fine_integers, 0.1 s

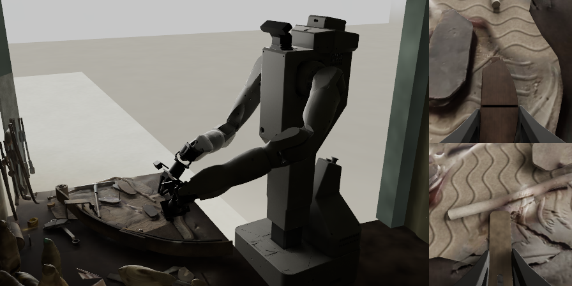R 671 -43 13, 69 6 -72, -2 -99 -11, 21. L 719 156 14, 0 -69 -72, -100 0 1, 36. Base. Camera 1309 1591 876, -45 -82 -34, -88 48 0
67147,-4350,1340,-28346,955,-11263,2142,71912,15611,1413,17759,-17650,7068,3649,0,0,0

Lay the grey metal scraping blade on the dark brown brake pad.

65742,-4071,1331,-28286,329,-11005,1763,71761,15670,1249,17778,-17652,6988,0,0,0,4
